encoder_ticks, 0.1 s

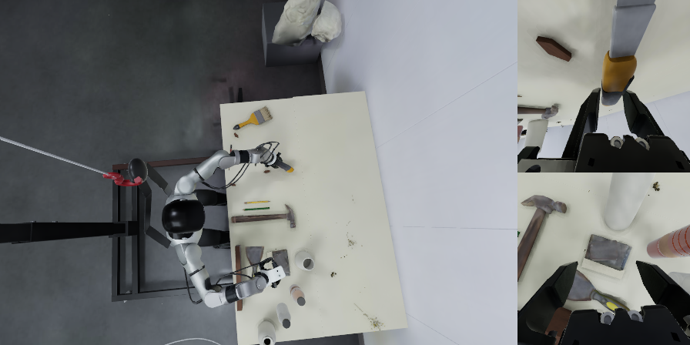R joints -68 -79 35 10 76 71 11, 344 -252 118, 53 18 -83, 31 -95 0, 81. L joints -103 50 -124 52 91 -23 36, 430 233 52, 50 -15 -85, 60 78 21, 30. Camera 283 -45 1360, 3 18 -98, 99 -11 1
1279,1148,2446,2159,2918,2853,2171,81,881,2621,637,2642,3080,1791,2457,30

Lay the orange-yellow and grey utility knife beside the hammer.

1279,1148,2446,2159,2918,2853,2171,82,881,2620,638,2642,3078,1790,2454,0
